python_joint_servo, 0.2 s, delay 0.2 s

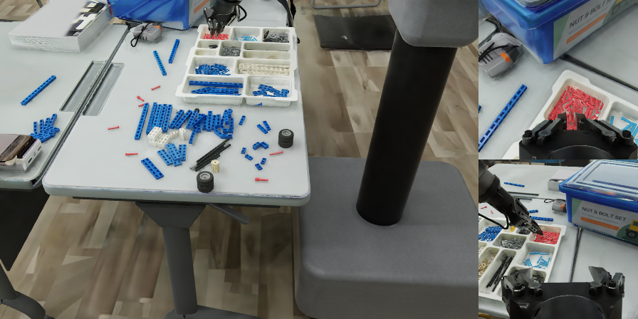R joints -125 68 70 136 31 -27 -25, 290 -334 122, 78 19 -60, 23 -97 -1, 88. L joints 155 88 -92 -83 -109 23 -22, 475 -235 29, 28 -49 -82, -86 -51 0, 12. Camera 326 934 568, 5 -77 -64, -100 -7 0
right.servo_j([-2.182, 1.183, 1.220, 2.365, 0.534, -0.470, -0.433])
right.gripper.move(0.088)
left.servo_j([2.702, 1.541, -1.608, -1.447, -1.901, 0.397, -0.378])
left.gripper.move(0.012)

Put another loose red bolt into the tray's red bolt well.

left.servo_j([2.646, 1.425, -1.643, -1.617, -2.022, 0.412, -0.516])
